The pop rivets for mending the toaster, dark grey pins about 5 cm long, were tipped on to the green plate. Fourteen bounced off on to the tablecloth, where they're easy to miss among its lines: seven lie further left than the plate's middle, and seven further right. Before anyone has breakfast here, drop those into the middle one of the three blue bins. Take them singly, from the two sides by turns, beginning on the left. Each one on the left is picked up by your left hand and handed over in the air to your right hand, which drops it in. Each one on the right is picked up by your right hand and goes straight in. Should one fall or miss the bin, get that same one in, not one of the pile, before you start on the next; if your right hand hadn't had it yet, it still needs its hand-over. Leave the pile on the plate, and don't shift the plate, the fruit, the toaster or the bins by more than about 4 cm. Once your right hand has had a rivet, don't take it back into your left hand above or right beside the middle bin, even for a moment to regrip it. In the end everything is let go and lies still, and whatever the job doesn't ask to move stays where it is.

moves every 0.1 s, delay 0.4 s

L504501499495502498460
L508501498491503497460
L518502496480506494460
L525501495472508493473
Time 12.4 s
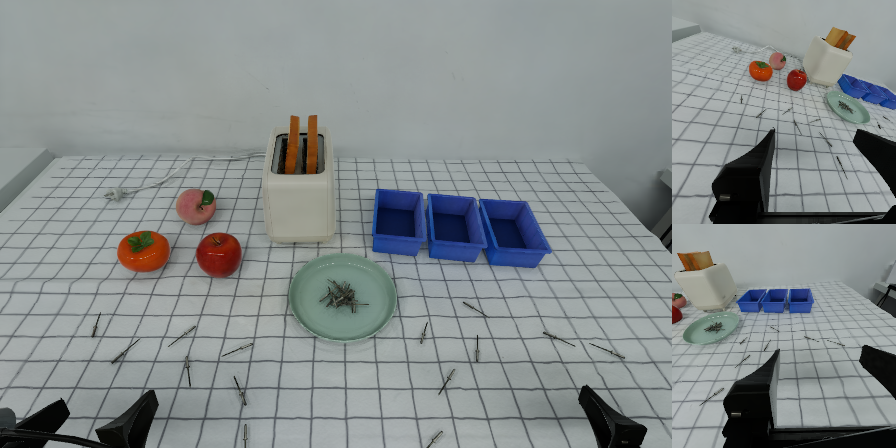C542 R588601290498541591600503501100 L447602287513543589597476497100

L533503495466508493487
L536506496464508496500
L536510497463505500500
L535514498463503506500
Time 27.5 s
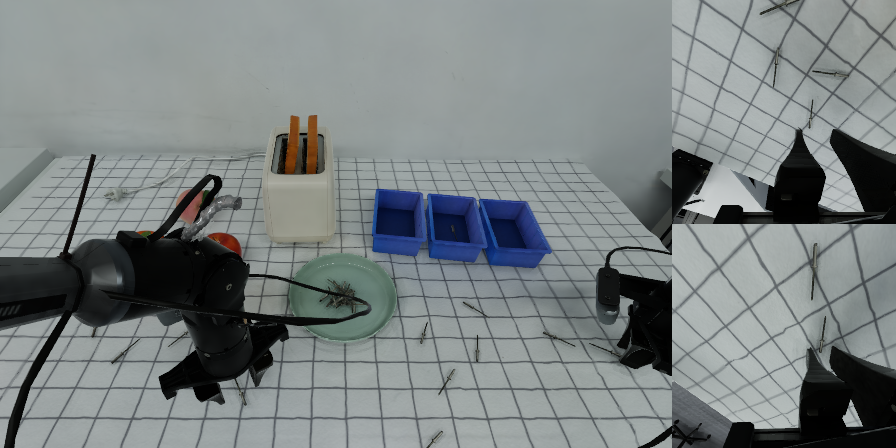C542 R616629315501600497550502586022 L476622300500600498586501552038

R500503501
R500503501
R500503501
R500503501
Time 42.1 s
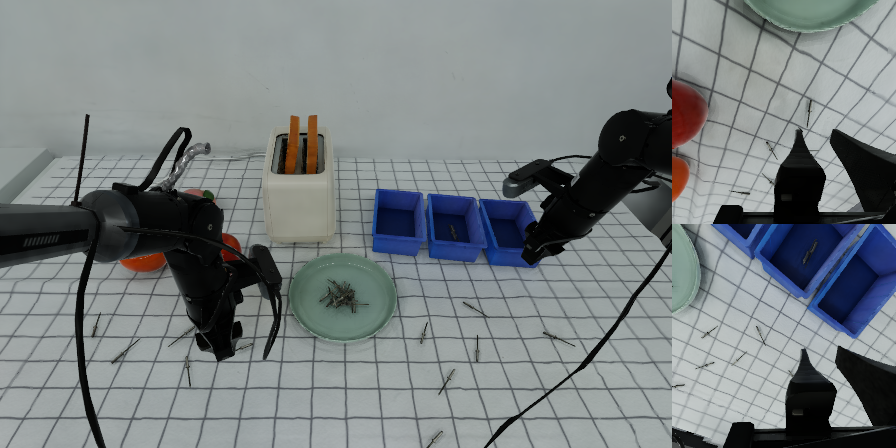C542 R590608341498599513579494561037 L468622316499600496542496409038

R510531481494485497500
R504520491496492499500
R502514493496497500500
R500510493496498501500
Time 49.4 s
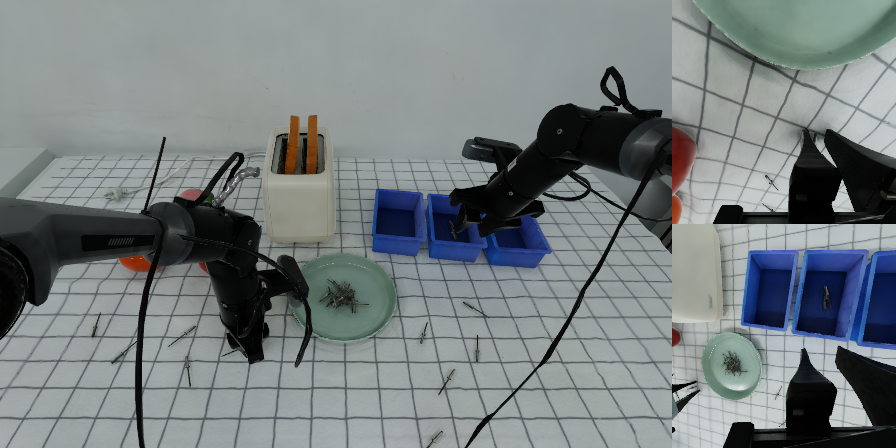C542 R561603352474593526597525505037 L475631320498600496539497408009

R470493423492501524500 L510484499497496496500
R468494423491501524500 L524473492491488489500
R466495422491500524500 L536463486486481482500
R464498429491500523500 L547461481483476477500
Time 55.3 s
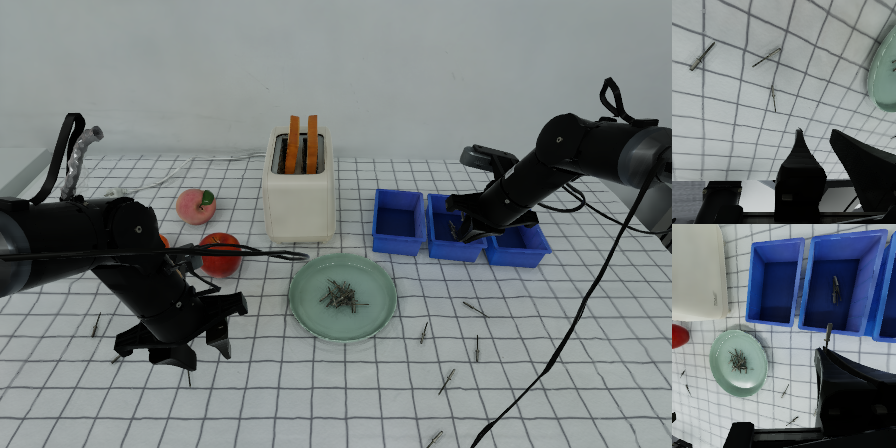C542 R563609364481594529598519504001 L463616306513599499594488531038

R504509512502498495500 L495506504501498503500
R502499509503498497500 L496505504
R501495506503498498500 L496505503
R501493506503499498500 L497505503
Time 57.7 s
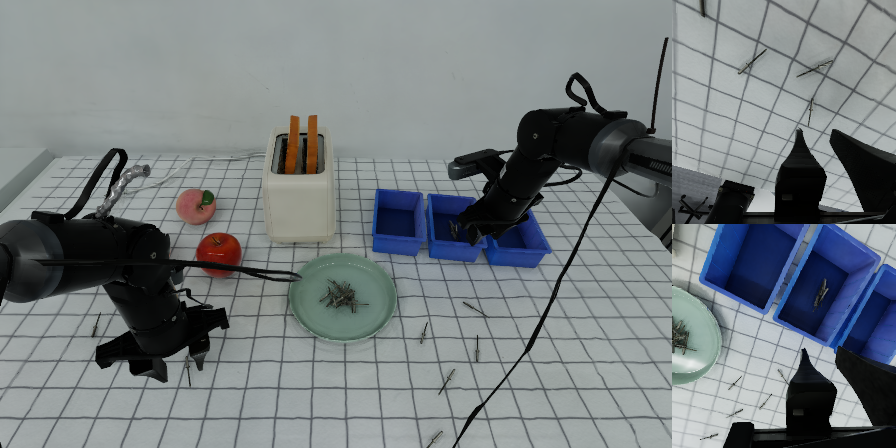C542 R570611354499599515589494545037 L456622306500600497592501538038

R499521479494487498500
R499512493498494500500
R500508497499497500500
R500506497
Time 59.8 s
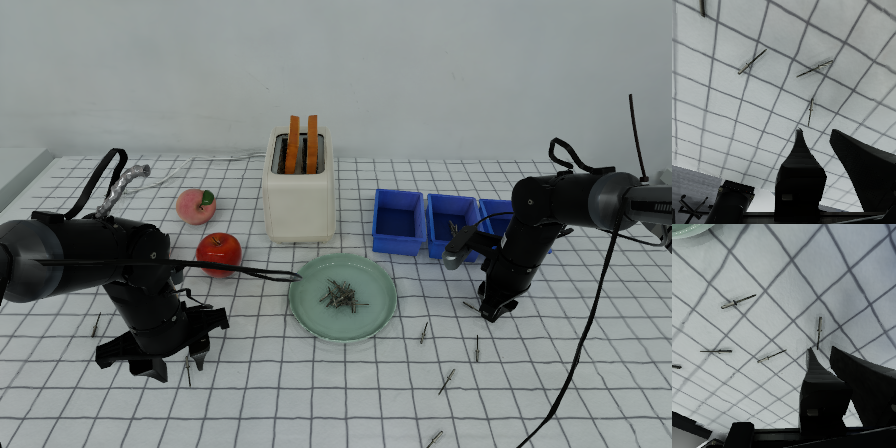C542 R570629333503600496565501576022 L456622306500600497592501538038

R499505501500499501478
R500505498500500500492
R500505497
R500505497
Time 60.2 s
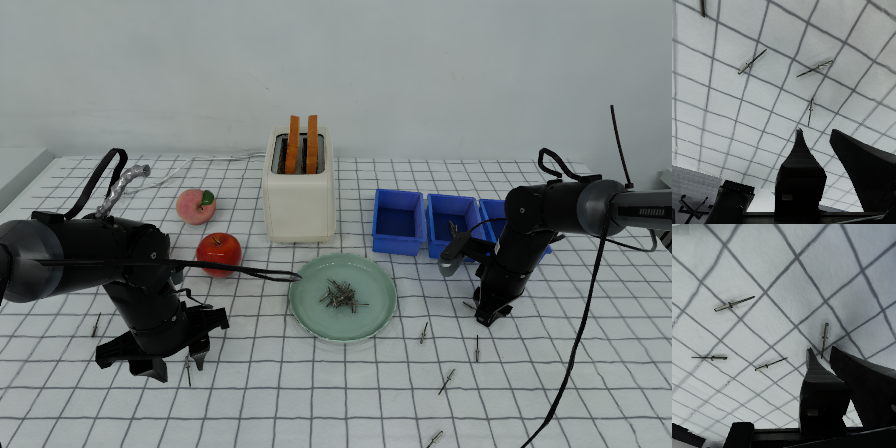C542 R569631334503600497563500577008 L456622306500600497592501538038

R500505497
R500493500500503501500
R499482502501506501500
R499465519505517504500
R498448538511526506500
R498446558515533508500
R498451567516536509500
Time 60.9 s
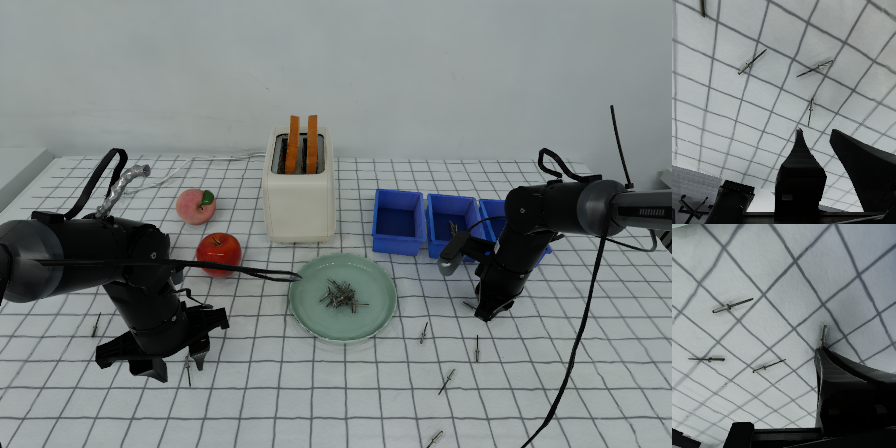C542 R569631334502600498564500577001 L456622306500600497592501538038

R499465573516537510500
R499479574515537510500
R501500566513534509500
R501514558512530507500
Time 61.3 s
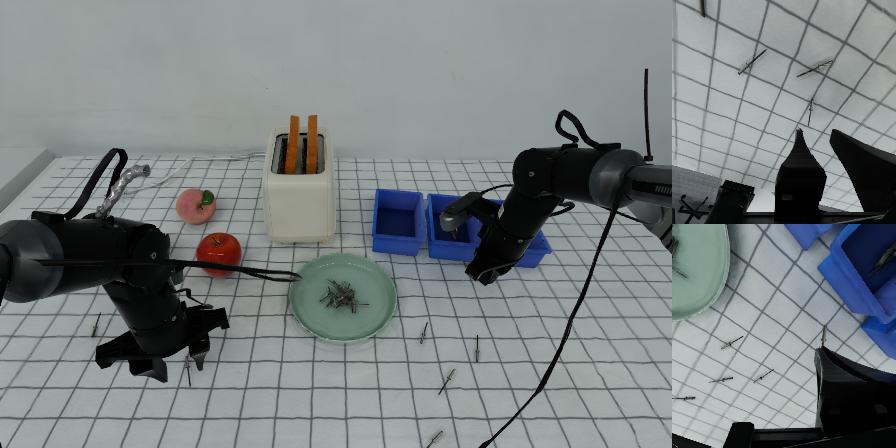C542 R568616351498599513584495554001 L456622306500600497592501538038

R503519541509520504500
R503517526506512502500
R502506515504505501500
R501496510504502501500
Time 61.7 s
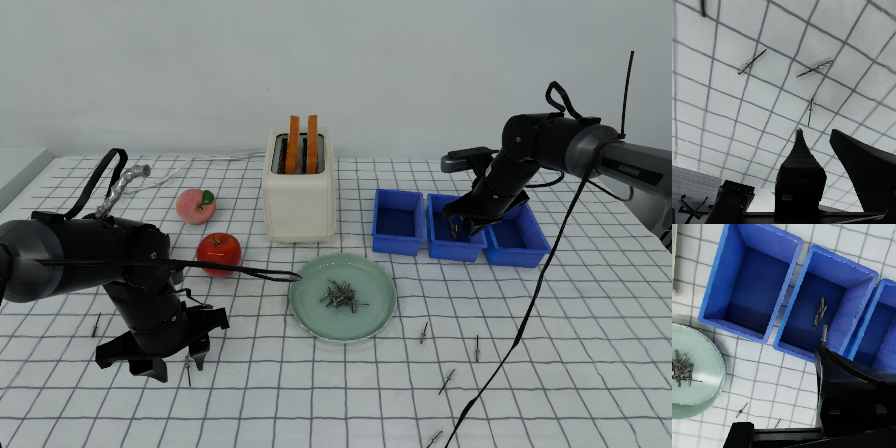C542 R567616372497596527598498519001 L456622306500600497592501538038

R501492508504501501500
R501491507504501501500
R501491506503501500500
R501491505
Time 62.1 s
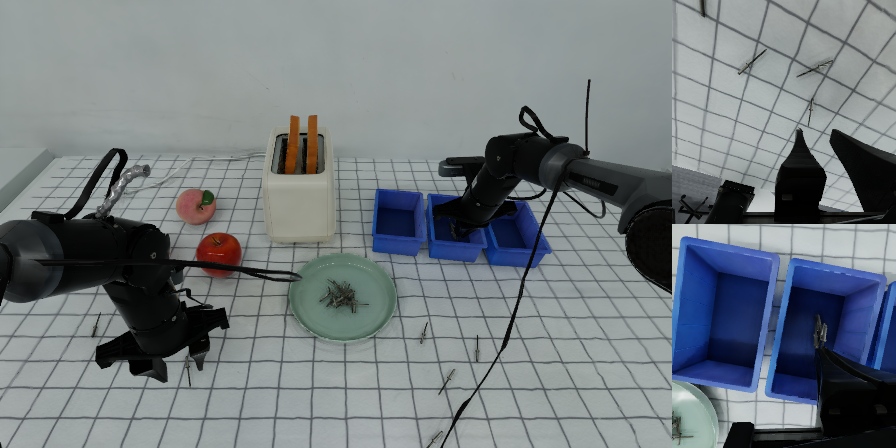C542 R567623377498596529600499509001 L456622306500600497592501538038

R501492504
R501494503
R501496502
R501496501
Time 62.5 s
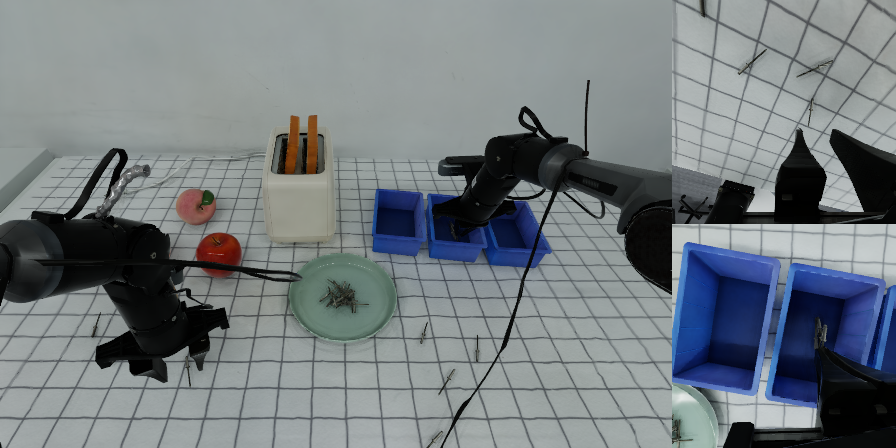C542 R567622378498595531600499509001 L456622306500600497592501538038

R501497500
hold
hold
hold
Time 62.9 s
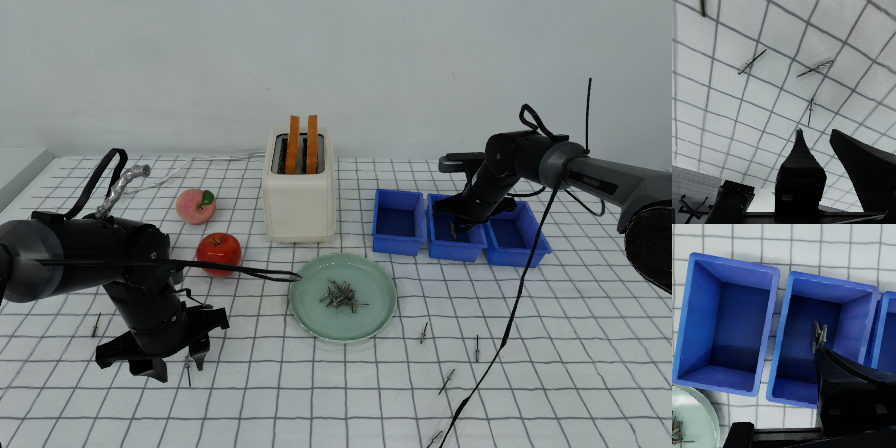C542 R567621379498595532600499509001 L456622306500600497592501538038

hold
hold
hold
hold
R500500500500500500520 L497504507500500500485
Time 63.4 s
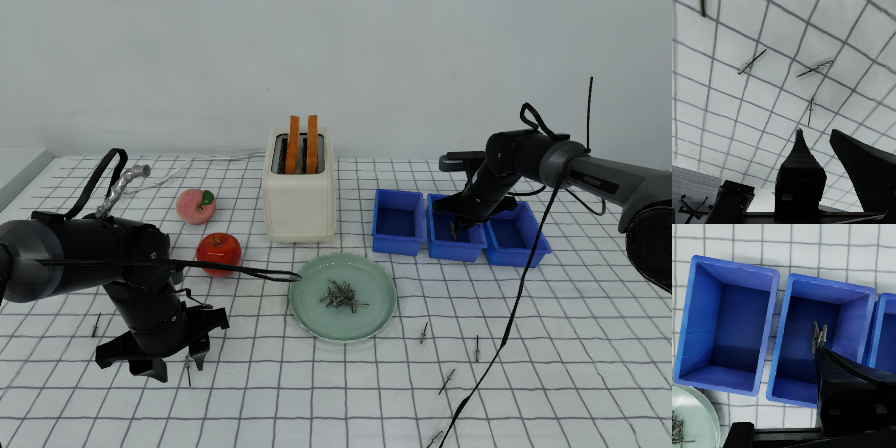C542 R567621379498595532600499509001 L456622306500600497592501538038

R500499500500500500520 L494508514500501499485
R499490495500500502512 L492514522501501499493
R498480489499500503500 L491517529502502499500
R492470468497501510500 L493516526503502499500
R485466447493501516500 L495513521
R477472431491500521519 L498509514
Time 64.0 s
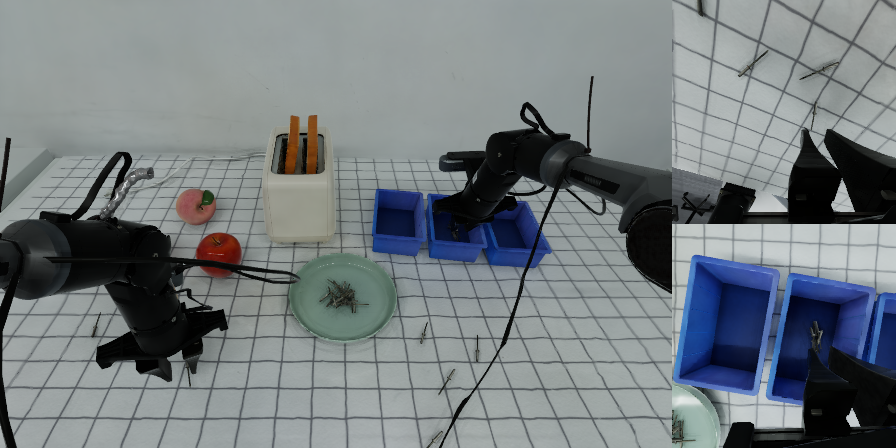C542 R568620379498595532600499508019 L454626308500600495593502538023

R473478424491500523519 L500507511
R471487421491500524509 L501504508501500499477
R470491421491501524500 L501504506501499499477
R470493422492501524500 L500504502500499500492
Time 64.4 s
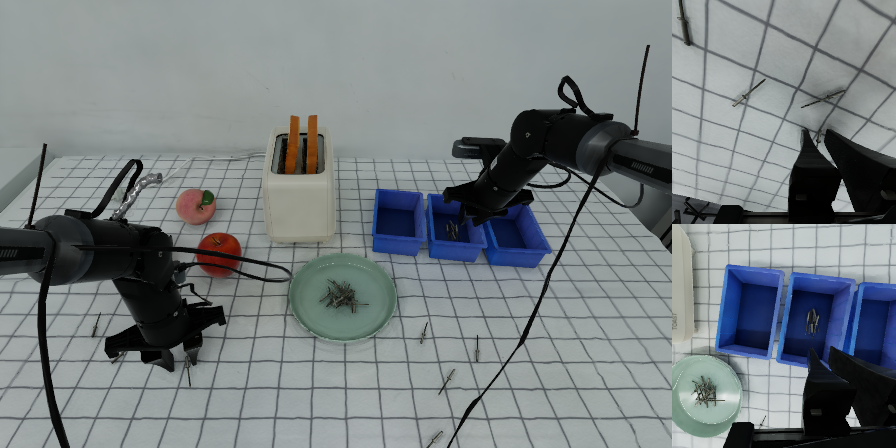C542 R565607366486595530599513506029 L451631314500600496593501536023

R470494424493501524500 L500504501
R470494425493501523500 L505494500500500498500
R470494425493502523500 L509483499500501495500
R468495424493502524500 L531471495501506487500
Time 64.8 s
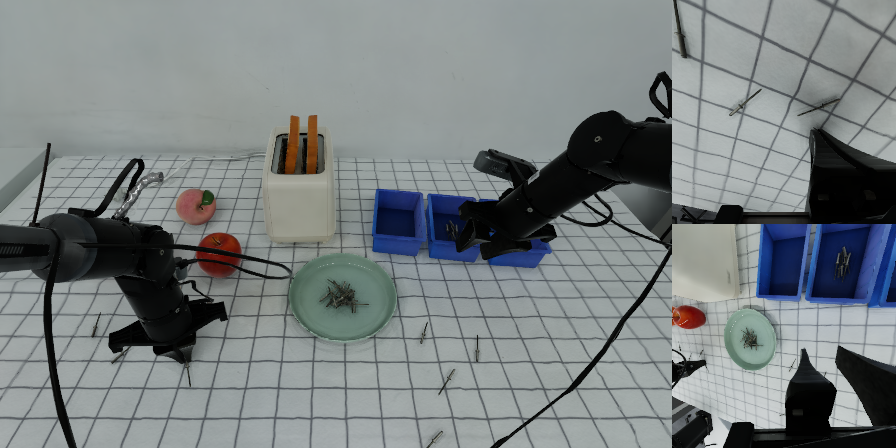C542 R557601338462590520592538502038 L452631315501600498593500536001

R466496423492501524500 L552459492502510478500
R464500430492500522500 L570458489503513472500
R462503438492500521500 L580463486503515470500
R468506459494500516500 L584469485504515469500
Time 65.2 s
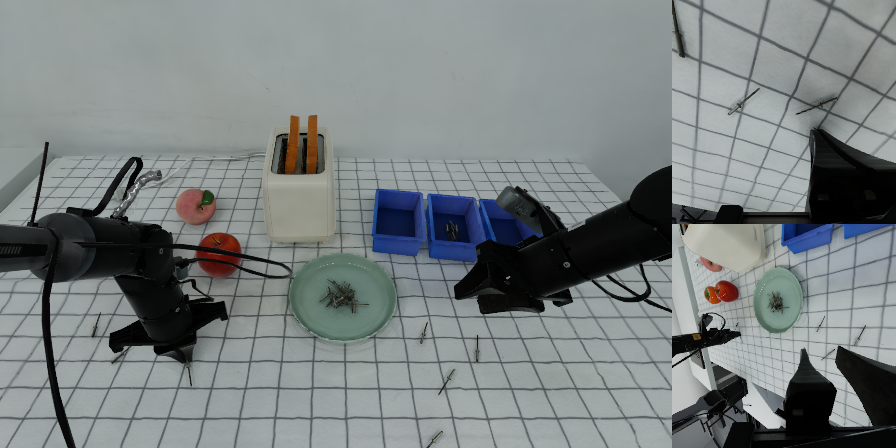C542 R549597313441579516580560496038 L454629315505600498594496534001

R476509478496501511500 L585472484504515469500
R486507492498501505500 L585474483504515469500
R494506497 L584476482504515469500
R497506497 L583477482503514469500
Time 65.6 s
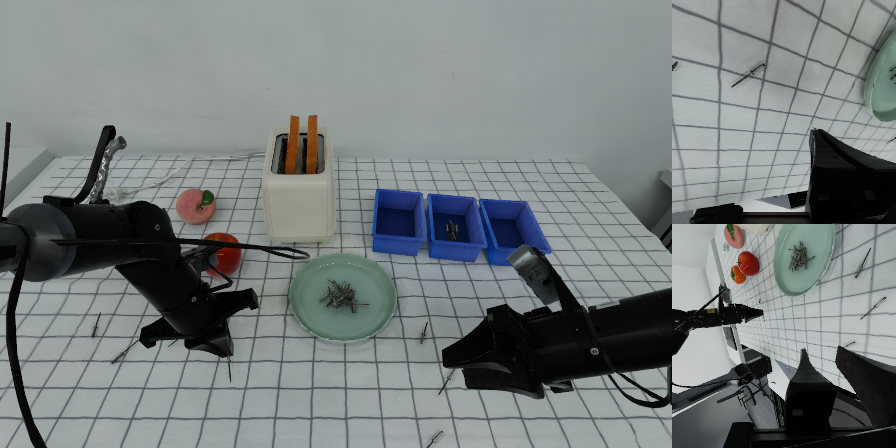C542 R537597292425565510564576490038 L477618311534594499592467521001

R498506497 L583479483503514469500
R499506497 L576481485503512472500
R499506497 L570480488504511474500
R499506498 L553481493504508480500
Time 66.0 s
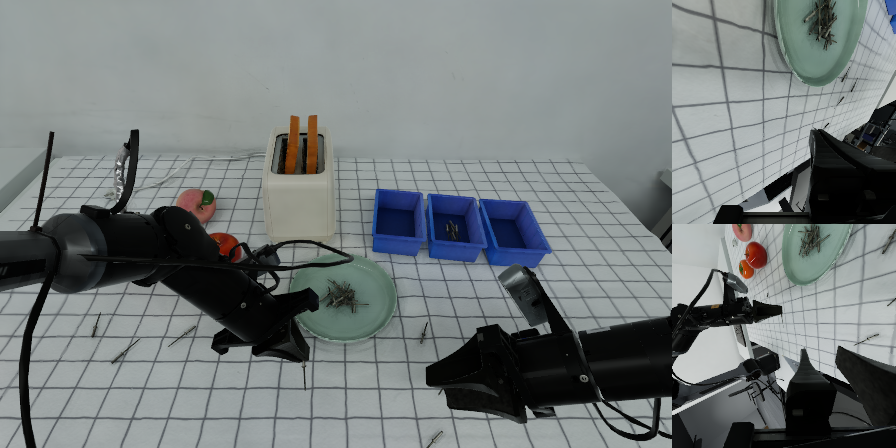C542 R535598291422562511561579490038 L504611305563577493577437504001

R499504499 L539482495503506484500
R500502500 L523485496502504490500
L513488497501503493500
L508489498501503495500
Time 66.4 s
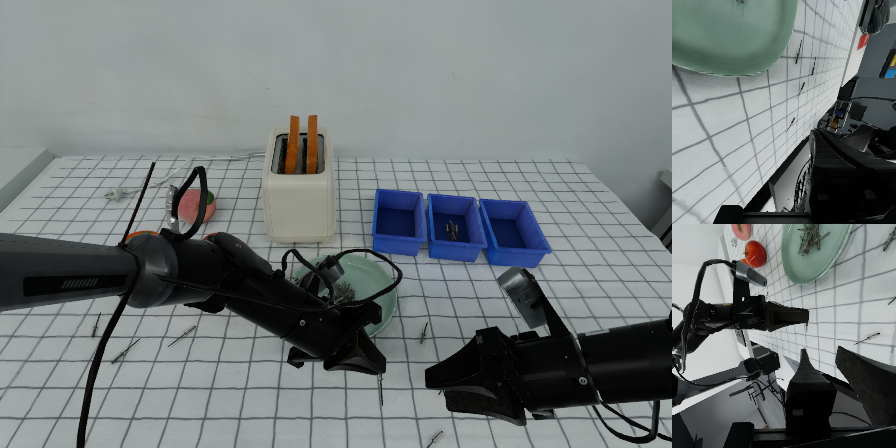C542 R534598290422562511561579489038 L526608301580559487559419495001

L507490498500503496500
L507490498500502496500
L506490498500502496500
L505492498500501497500
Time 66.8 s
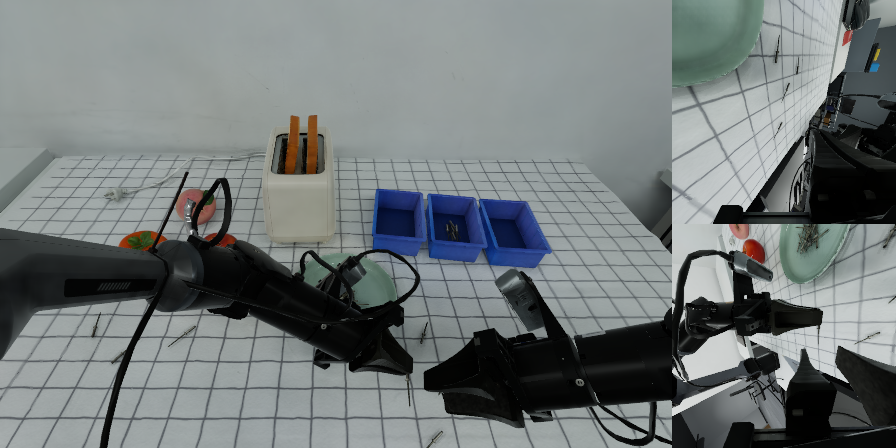C542 R534599290422562510561578489038 L530607301582555486554416492001

L504494499
L502497499
L501498500
hold
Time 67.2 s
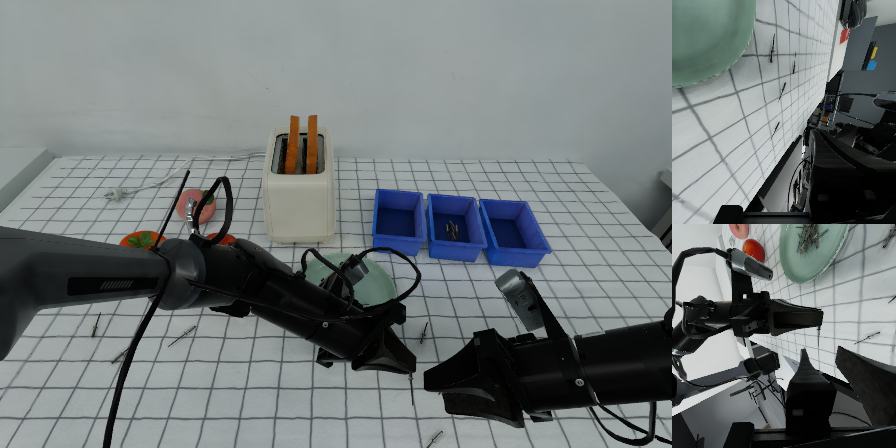C542 R534599290422562510561578489038 L531606300584553485552415492001

hold
R493508500500500500490
R486515500500500500490
R483519501501501500487
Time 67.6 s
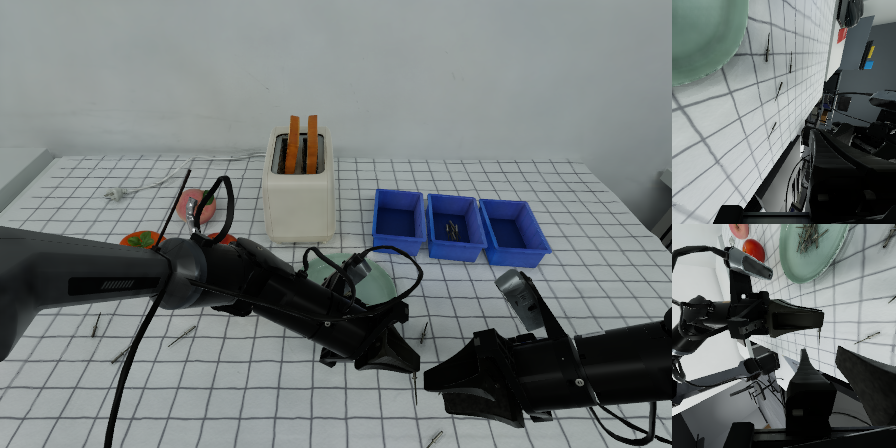C542 R534599290422562510561578489038 L531605300584552485551415492001

R484518503501502500491
R489513504501502500494
R493508503
R496504502501501500481
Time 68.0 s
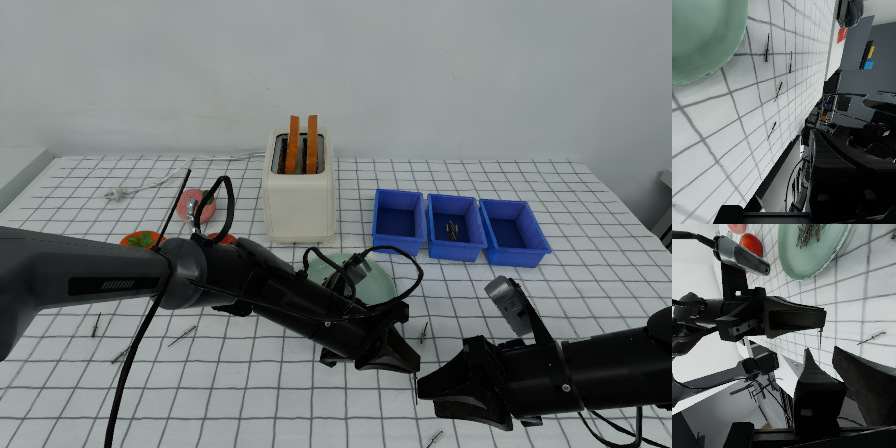C542 R531603290422562509561578489024 L531605300584552485551415492001

R498502501501500500481
R500501501500500500495
hold
hold
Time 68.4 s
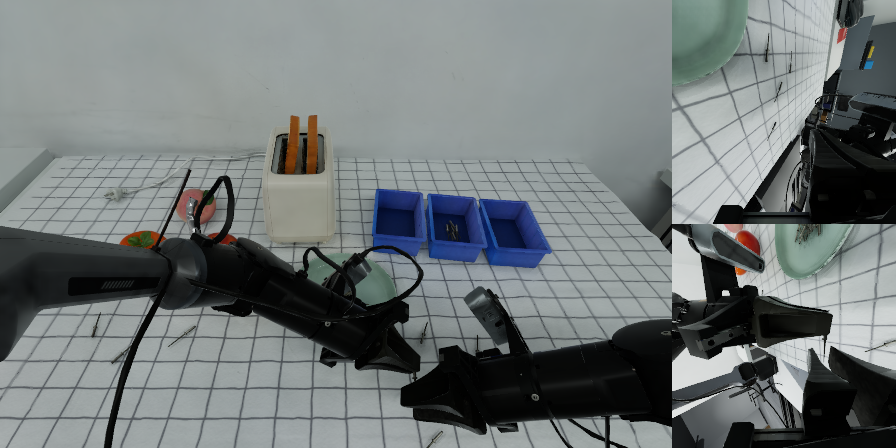C542 R528606290422562510561578488005 L531605300584552485551415492001

hold
L499499500500500500520
L499499500500500500520
R510497503500500498500 L487498502502501500512
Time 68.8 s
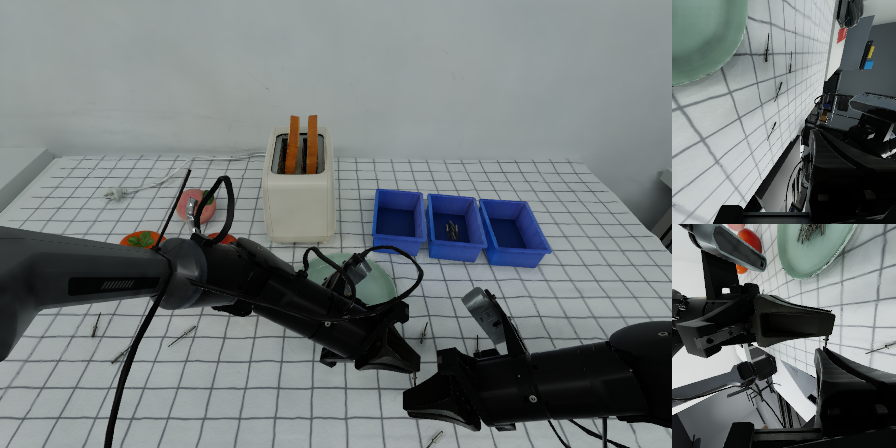C542 R528606290422562511561579491001 L531605300584552485551415492001

R520492507503500497500 L476498505504502500500
R535489528505498490500 L450502510509506507500
R543486547509497484500 L429508513514510515500
R545488564510496479500 L416513514517512522518
R543495570509496477500 L413516514517512526518
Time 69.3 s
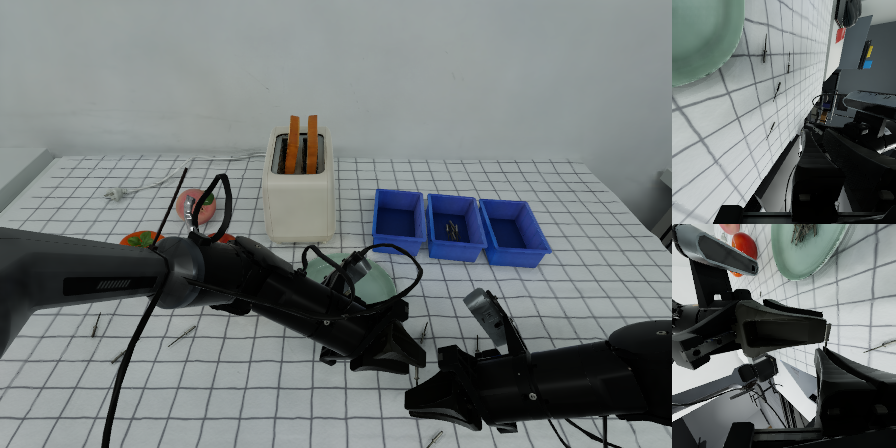C542 R531608291424564511562577485001 L530603301585551485550414490020

R539498575508497476500 L413517516516512528508
R536499577509497476500 L413517519516511530500
R534499579509498476500 L413517520514511532500
R534499580509498476500 L413518521513511533500
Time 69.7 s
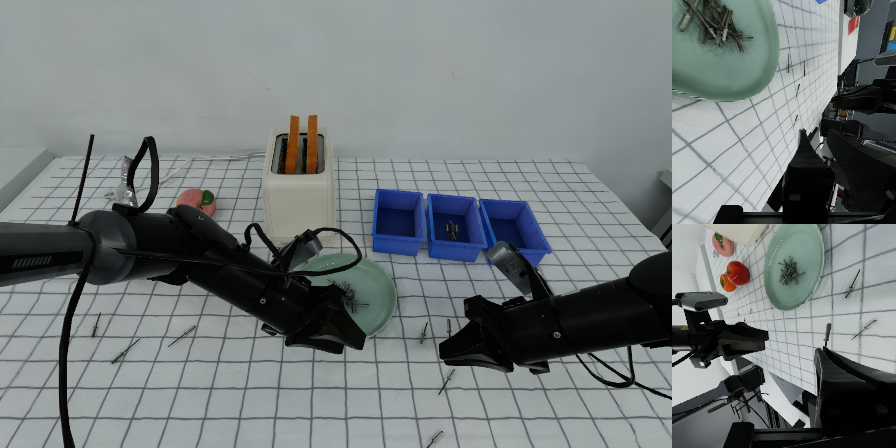C542 R543604310437576515576565494001 L506605306572568487562428470037

R534500581509498476500 L413520521510511533500
R535501581509498475500 L413522521508511533500
R534506581510499475500 L421525519506511531500
R533511580510499475500 L429530518504511528500
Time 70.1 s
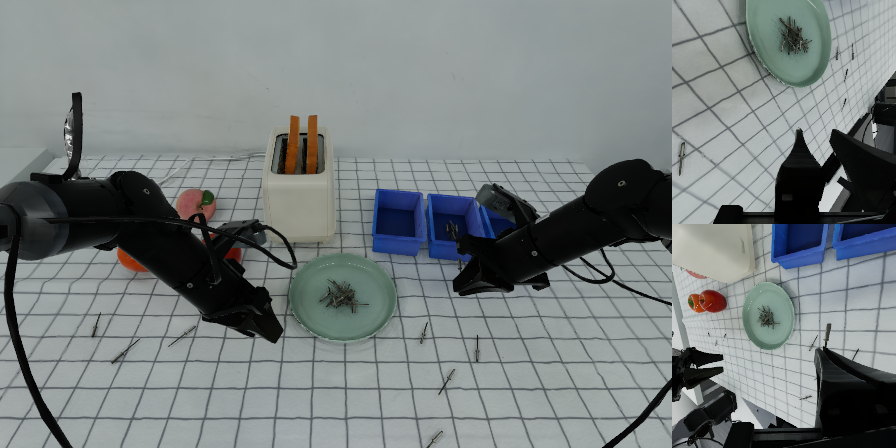C542 R553605336458588520590543501001 L479609313545589493576458450038

R527519570509499478500 L450529514502508520500
R522525559508498481500 L467526511501506514500
R513521539506498487500 L483518507501503508500
R507515525505498492500 L490511504500501505500
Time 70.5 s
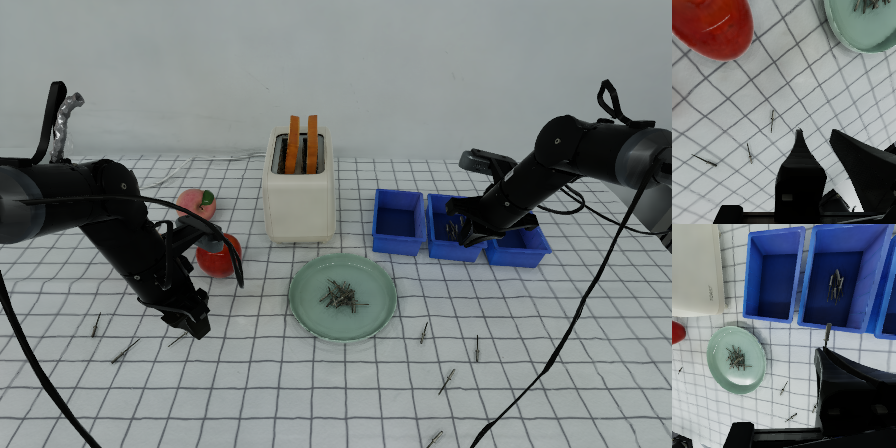C542 R563610363482595526598518505001 L454616318513599495577487438038

R502502516505499496500 L493508502
R500492512506499498500 L495507501
R499488510506499499500 L495506501
R499487510506499499500 L496506501
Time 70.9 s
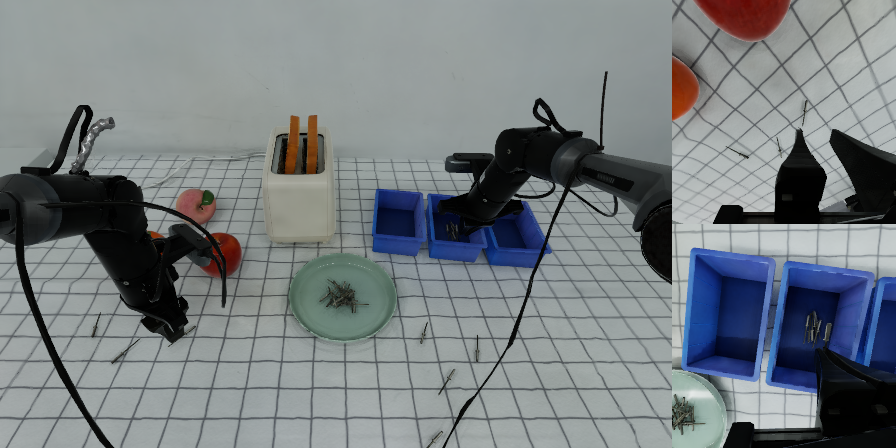C542 R569622376497596528600501507001 L447621320502600496575496434038

R499487509505499499500 L497505501
R499487508505499499500 L498504501
R499489507504499499500 L498502500
R499492505503499500500 L499501499
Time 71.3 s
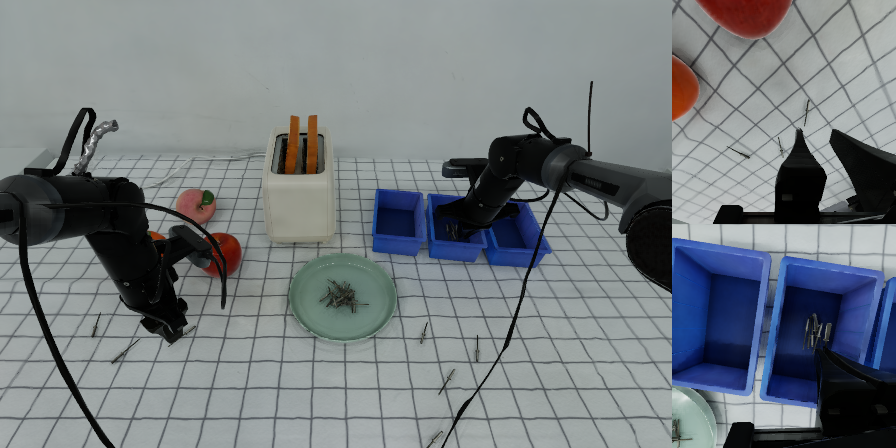C542 R569624377498596528600500507001 L446621320501600495575496434038

R500493503 L499501498
R500494502
R500496501
hold
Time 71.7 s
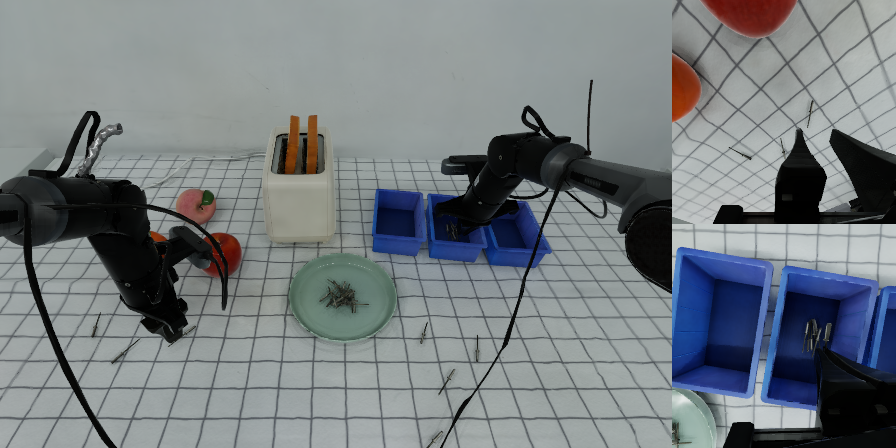C542 R569622379498595531600499507001 L446622321500600496575497434038

hold
hold
R500500499500500500520
R500499499500500500520
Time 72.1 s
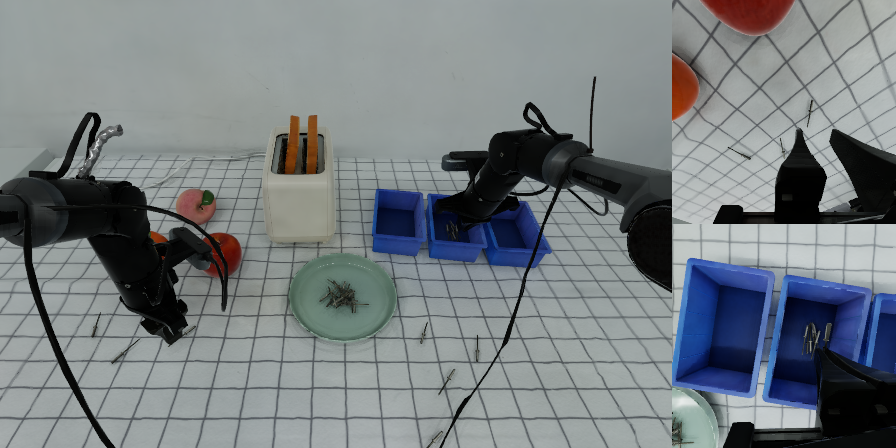C542 R569621379498595532600499508001 L446622320500600495575497434038

R499490494499501500512
R499482488
R497476465494505501500
R495475443489509501500
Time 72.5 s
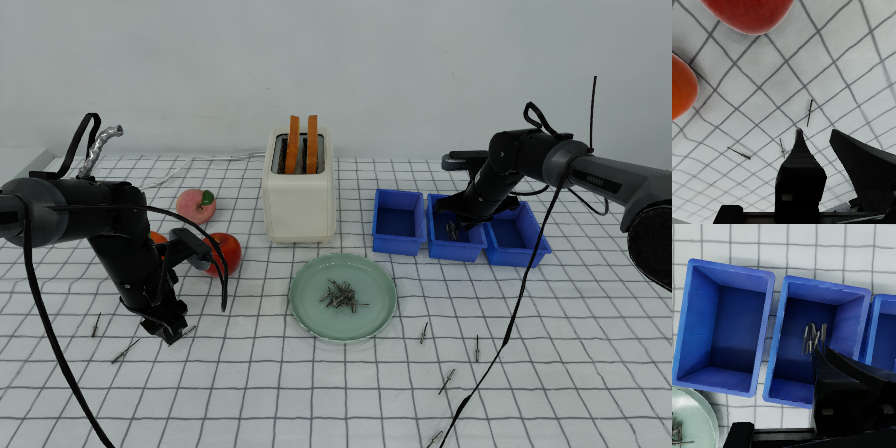C542 R569620379498594533600499508019 L446622320500600495575497434038

R493487425485512501518
R492499418484513500518
R493510416484513500509
R493516416484513500500
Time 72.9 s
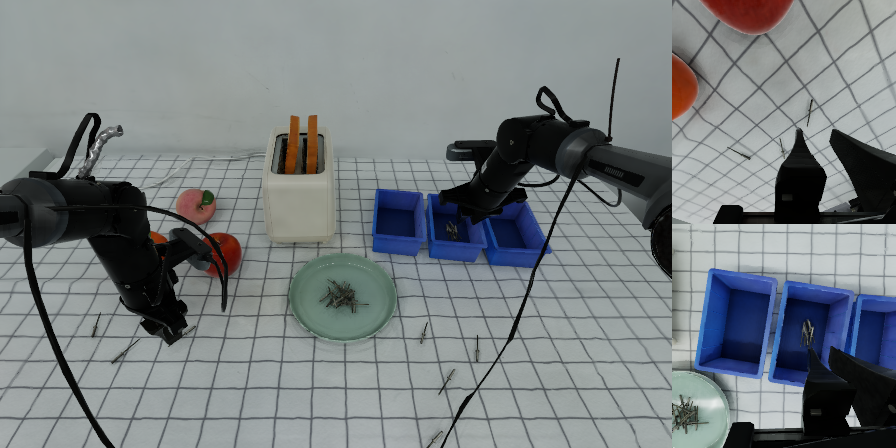C542 R568611372498595531600501504019 L446622320500600495575497434038

R494520417485513500500
R494522417485513500500
R494527426486513500500
R494530436487512501500
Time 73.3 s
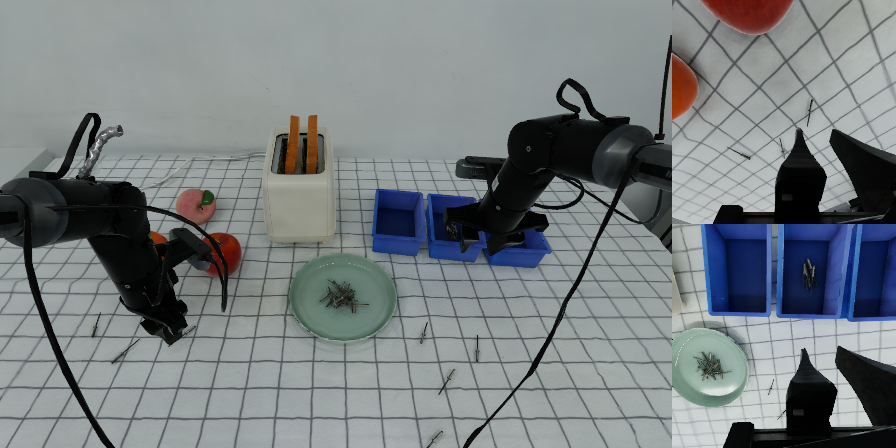C542 R564610346500599516600502490037 L446622320500600495575497434038

R495528458491509501500
R497524474493507501500
R499516488496504500500
R500510492497503500500
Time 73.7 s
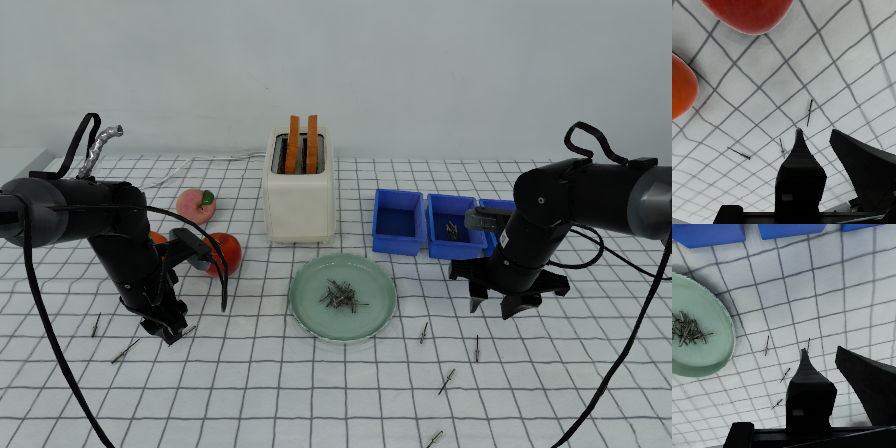C542 R563616321502600502598499478037 L446622320500600495575497434038

R501508494497502499500
R501508493497502499500
R501508493497501499500
R501508493497501499500
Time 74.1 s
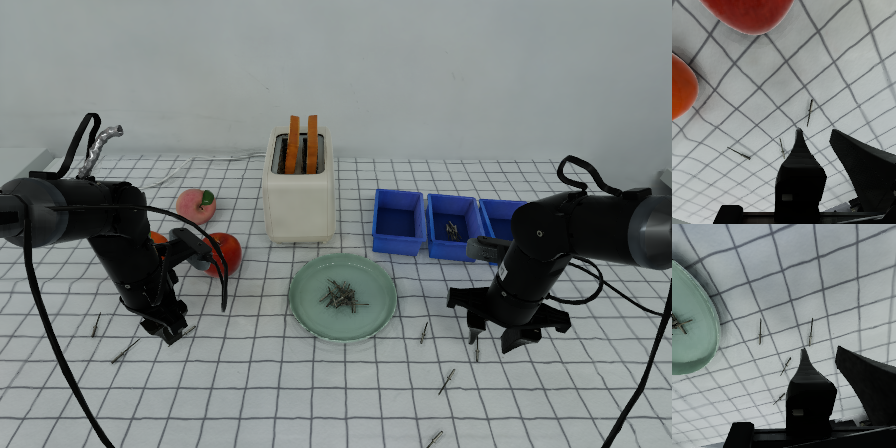C542 R562620317500600499596499473037 L446622320500600495575497434038

R501507494497501499500
R501505496
R501503498
hold
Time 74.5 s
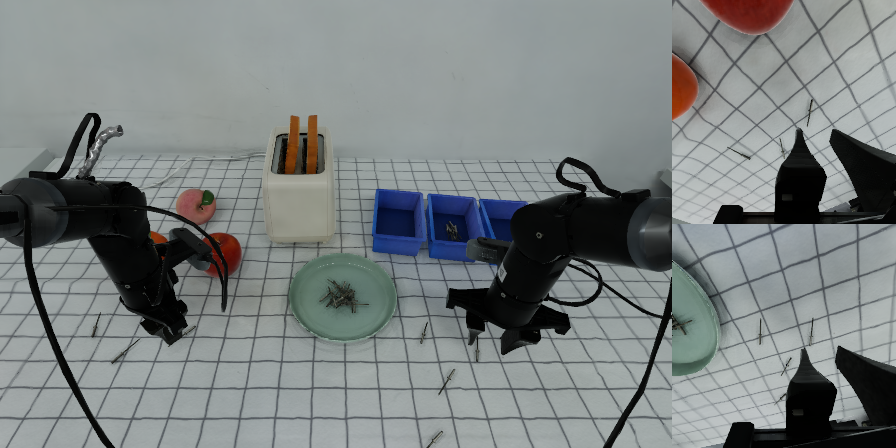C542 R562621316501600498596499473037 L446622320500600495575497434038

hold
hold
hold
R499505500500500500485
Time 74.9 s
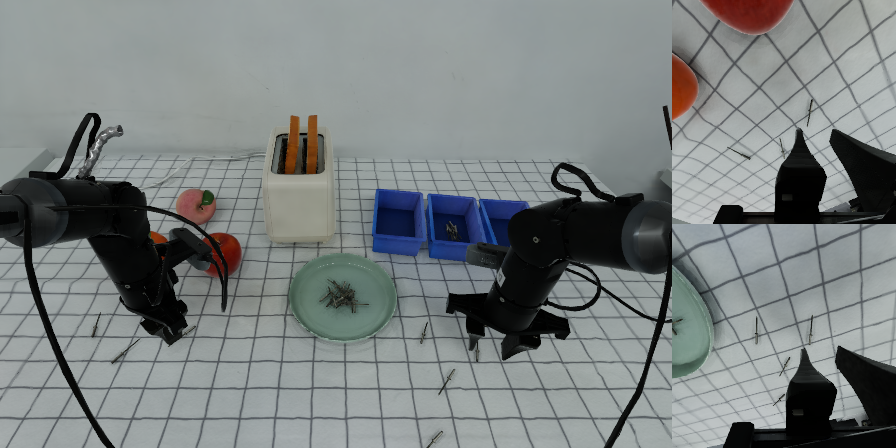C542 R562622315501600496596498472037 L446622320500600495575497434038

R497510500500500500485
R496517500500500500492
R495521501
R496519502
R497514502
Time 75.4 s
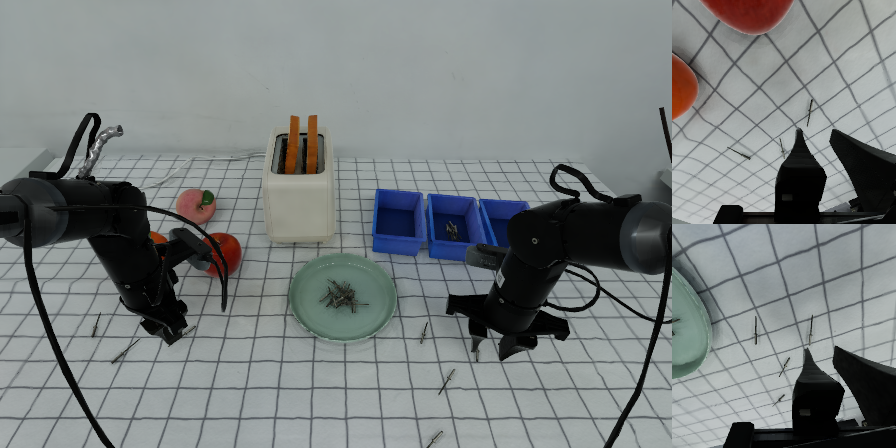C542 R562623315502600496596497472023 L446622320500600495575497434038

R498510502
R498509502
R499506501501500501478
R499504501501500501478
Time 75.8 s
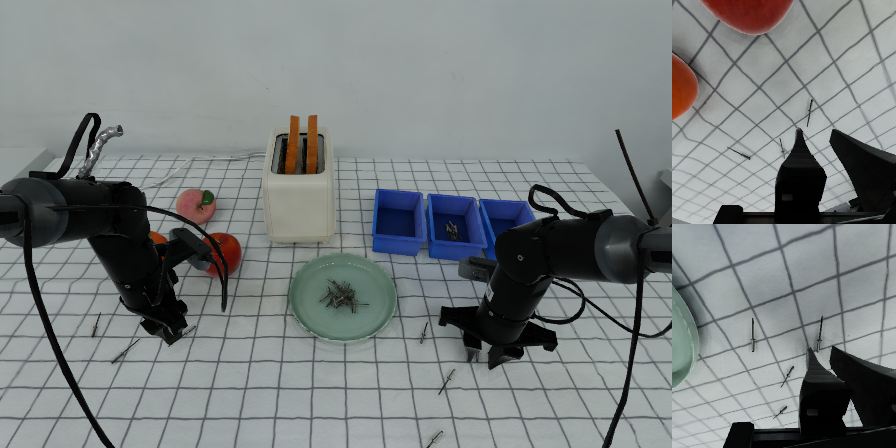C542 R561630315502600495596497472023 L446622320500600495575497434038

R501504499500500500492
R502504498
R502504498
R502504498
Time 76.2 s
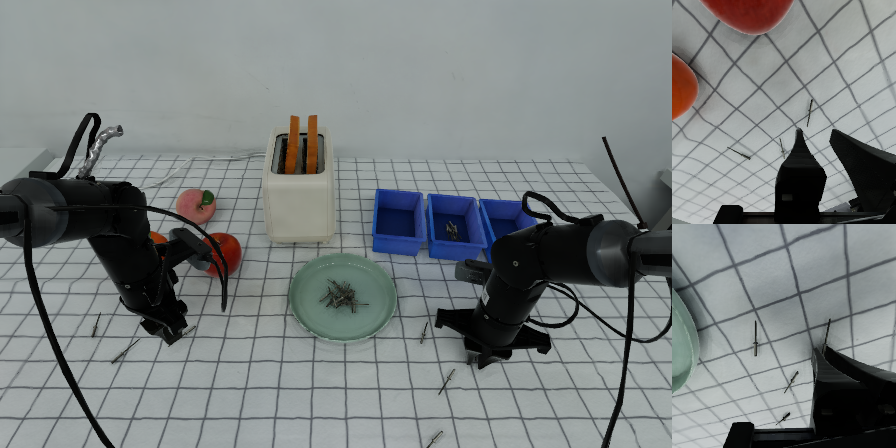C542 R559631315500600497596499472002 L446622320500600495575497434038

R503493501
R503482505501498499499
R506467526505494499499
R509452549510491499499
R512451570514487498499
R515456578515486498499
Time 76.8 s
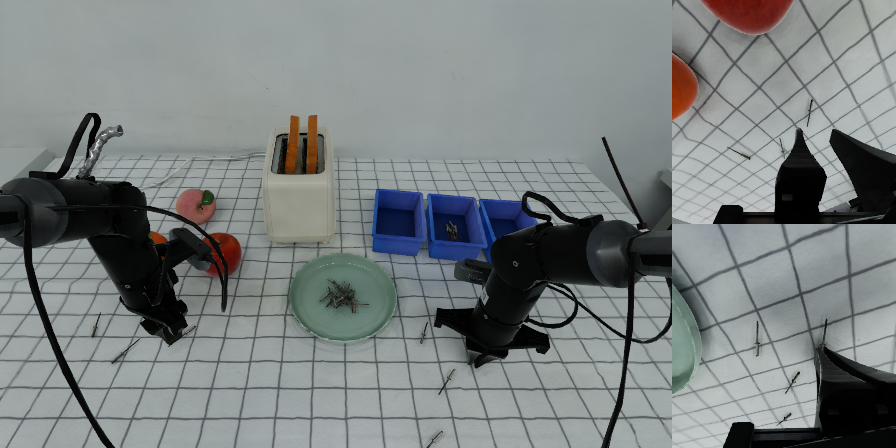C542 R560631315501600496596498472002 L446622320500600495575497434038

R517467581515486497499
R518476582514486497499
R517484583514486496499
R517489584514486496499
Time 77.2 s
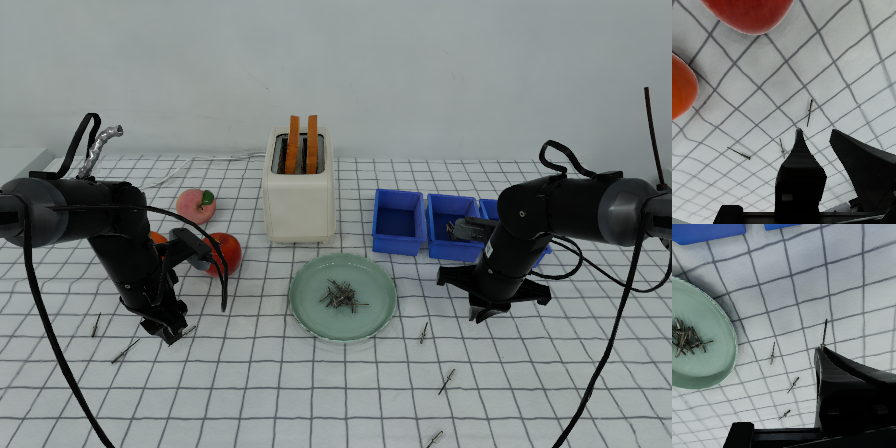C542 R561617335500600509598502482002 L446622320500600495575497434038

R515503574512487497499
R513515564511488497499
R509518543508492498499
R504515528506495499499
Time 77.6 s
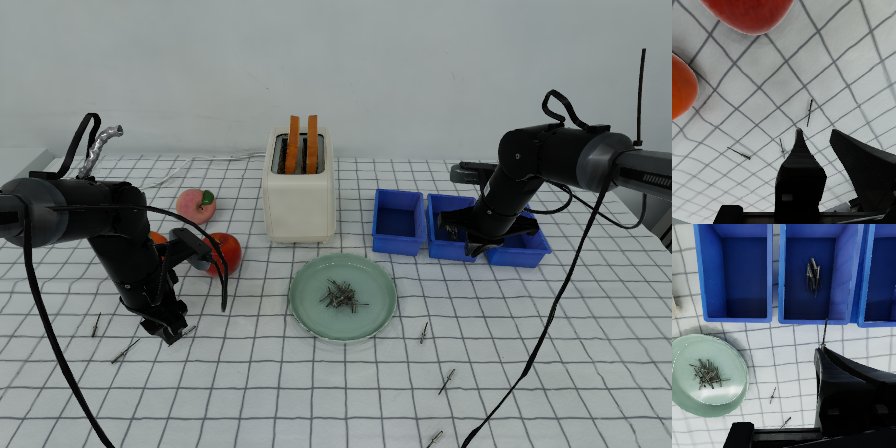C542 R565613362499597523600502497002 L446622320500600495575497434038

R502504517505498500499
R501495512505499500499
R502491510504500500499
R502490509504500501499
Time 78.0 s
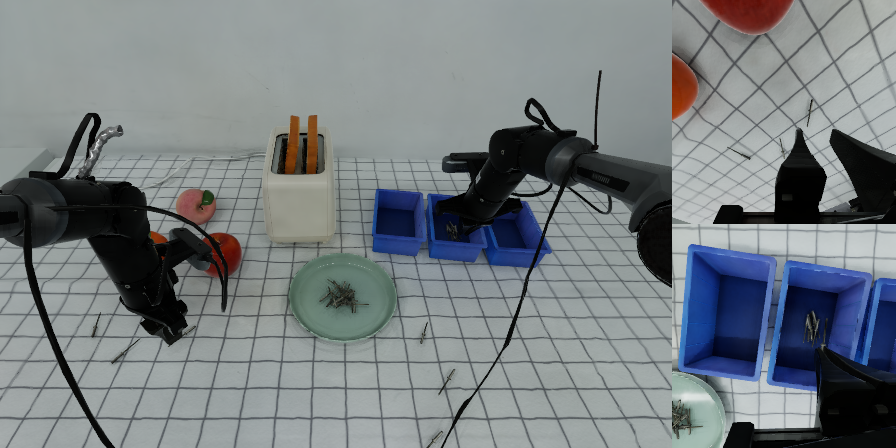C542 R568622376499596529600499507002 L446622320500600495575497434038

R502490507504500501499
R502491507503500500499
R502492506
R501493504
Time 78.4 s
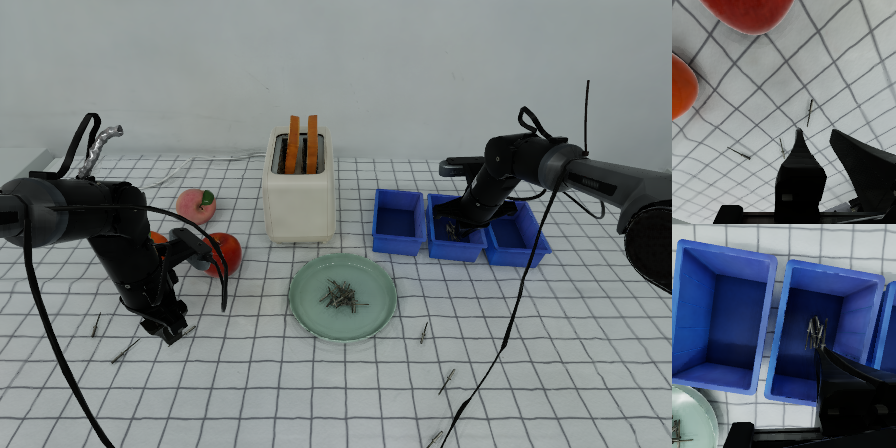C542 R568623377499595530600499508002 L446622320500600495575497434038

R501497501
R501498500
hold
hold
